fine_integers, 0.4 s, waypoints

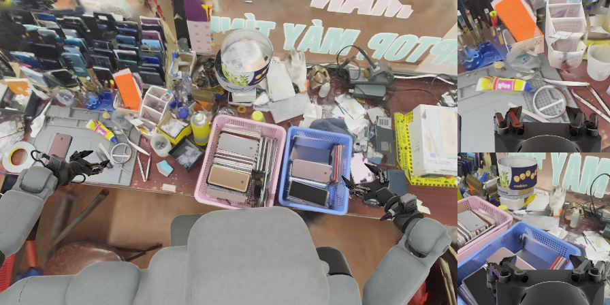R 303 -445 226, 75 31 -58, 40 -92 2, 89. L 451 440 113, 52 -34 -78, -54 -84 0, 75. Camera 60 -12 1322, 29 -2 -96, -7 -100 0
30281,-44463,22596,-25920,-5601,-13467,8940,45063,43963,11313,26909,-7803,9377,7506

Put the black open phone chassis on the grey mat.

30281,-44463,22596,-25920,-5601,-13467,8940,41017,27977,13274,24355,-11738,8579,7531
